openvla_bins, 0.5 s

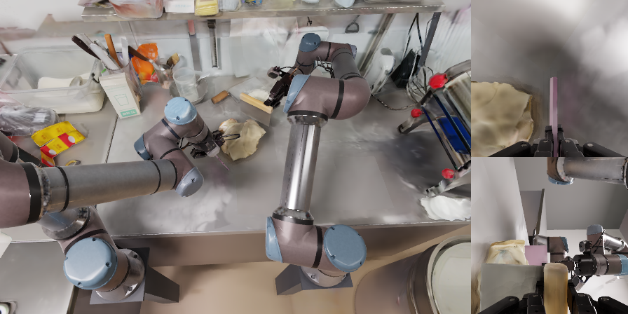R 126 -205 1046, -63 68 -37, -4 -50 -86, 28. L -86 -19 968, 20 34 92, -76 65 -7, 6. Camera 923, 0 -53 -85

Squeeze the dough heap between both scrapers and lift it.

125 126 130 127 125 130 1 128 126 131 129 133 120 1
